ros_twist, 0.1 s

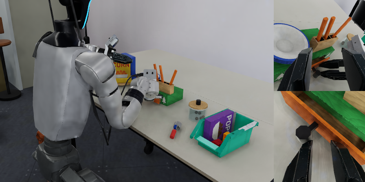R 328 -15 27, 54 58 -61, 73 -69 0, 20. L 314 87 160, 69 -69 -22, -54 -69 47, 33. Camera -430 -789 526, 61 68 -40, 75 -67 0

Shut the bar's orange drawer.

right_twist: {linear: {x: 0.011, y: 0.002, z: 0.004}, angular: {x: 0.00, y: 0.00, z: 0.00}}
right_gripper: {position: 0.019}
left_twist: {linear: {x: 0.000, y: 0.000, z: 0.000}, angular: {x: 0.00, y: 0.00, z: 0.00}}
left_gripper: {position: 0.033}
